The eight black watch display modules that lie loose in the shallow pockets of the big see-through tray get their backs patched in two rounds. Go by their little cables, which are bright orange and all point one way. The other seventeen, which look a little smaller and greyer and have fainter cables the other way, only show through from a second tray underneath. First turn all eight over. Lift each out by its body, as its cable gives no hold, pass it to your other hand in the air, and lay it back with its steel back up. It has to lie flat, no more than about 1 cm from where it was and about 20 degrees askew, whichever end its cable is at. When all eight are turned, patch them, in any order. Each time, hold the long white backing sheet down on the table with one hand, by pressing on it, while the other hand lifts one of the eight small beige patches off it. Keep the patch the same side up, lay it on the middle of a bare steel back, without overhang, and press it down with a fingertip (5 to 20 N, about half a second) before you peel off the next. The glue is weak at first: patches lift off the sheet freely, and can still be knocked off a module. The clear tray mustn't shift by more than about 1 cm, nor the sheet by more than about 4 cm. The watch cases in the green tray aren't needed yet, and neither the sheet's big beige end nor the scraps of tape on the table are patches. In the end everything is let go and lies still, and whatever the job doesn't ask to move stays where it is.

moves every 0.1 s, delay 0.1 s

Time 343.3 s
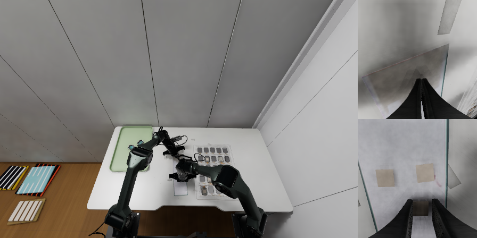C549 R507745327500600499600500502017 L501744364546585475588453504000

R504502498 L494513496498500503500
R504502499 L494513496498500503500
R503502499 L494512496498500502500
R503495499499499499506 L495512496498500502500
R503489499 L494513496498500503500
R509480503 L494513496498500503500
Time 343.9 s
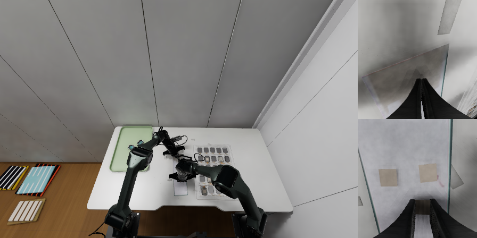C549 R506745327500600500600500503015 L501744364546585475588453504000

R515471507 L494513496498500503500
R526466512 L495512496498499502500
R533464517501502500500 L495512496498500502500
R532468517 L494513496498500503500
R535473516 L494513496498500503500
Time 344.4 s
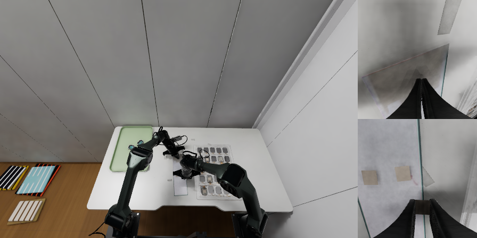C549 R514738330501600497600499502015 L501744364546585475588453504000

R538475515 L494513496498500503500
R541476515 L495512496498499502500
R543478514 L495512496498500502500
R543479512 L494513496498500503500
R543481511503500501500 L494513496498500503500
